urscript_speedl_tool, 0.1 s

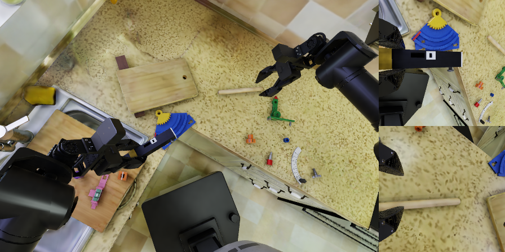R 394 707 309, -32 94 -16, -11 13 99, 55. L -64 642 37, 60 79 13, 50 -24 -83, 32. Camera 799, 14 97 19, 99 -14 0

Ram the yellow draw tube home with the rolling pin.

speedl(in_tool([0.047, -0.022, 0.005, 0.07, 0.05, 0.05]), a=5) # right
rq_move(102) # right
speedl(in_tool([0.020, 0.005, 0.006, 0.08, 0.00, 0.12]), a=5) # left
rq_move(255) # left
